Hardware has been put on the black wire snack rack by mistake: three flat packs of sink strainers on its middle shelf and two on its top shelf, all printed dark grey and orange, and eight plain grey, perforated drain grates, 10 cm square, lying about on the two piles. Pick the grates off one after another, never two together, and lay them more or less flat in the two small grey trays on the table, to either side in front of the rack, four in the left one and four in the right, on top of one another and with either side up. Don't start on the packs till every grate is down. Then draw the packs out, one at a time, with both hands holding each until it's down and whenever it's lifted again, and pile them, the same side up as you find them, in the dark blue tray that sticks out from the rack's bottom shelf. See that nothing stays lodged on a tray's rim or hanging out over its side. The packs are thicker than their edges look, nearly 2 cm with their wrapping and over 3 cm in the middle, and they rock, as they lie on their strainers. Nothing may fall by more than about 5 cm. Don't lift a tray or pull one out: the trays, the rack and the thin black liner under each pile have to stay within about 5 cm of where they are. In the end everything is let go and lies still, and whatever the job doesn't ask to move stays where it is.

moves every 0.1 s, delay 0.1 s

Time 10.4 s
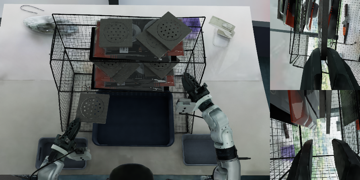C567 R542715360450506586507401511028e576733279 L456723320542502591509599494009e431751242

R498491511503501498500 L486539485491500503492
R498491510503501499500 L485538483490500503492
R498490510503501499500 L485536481489501503492
R498489509503501499500 L484534479489501502492
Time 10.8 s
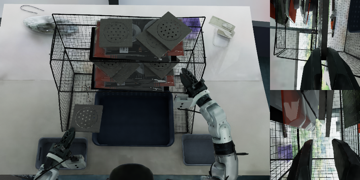C567 R541715363450507586505401511028e575732282 L450733316540511591506599486009e435752234

R498490508 L483532477489501501492
R500490505 L481530476488501500492
R501490502503500501500 L480529476487501500492
R501489501503500501500 L479527476487500500492
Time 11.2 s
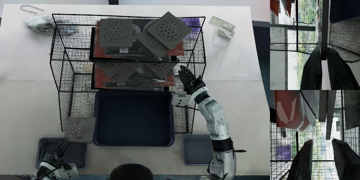C567 R540715365450508587504401511028e573731284 L442745308539524589503596472009e437749227

R501489501503500501500 L478525475487500500492
R501489501503500501500 L477525476487500500492
R500488500503500501500 L476525477486499500492
R501491500 L476528480486499501492
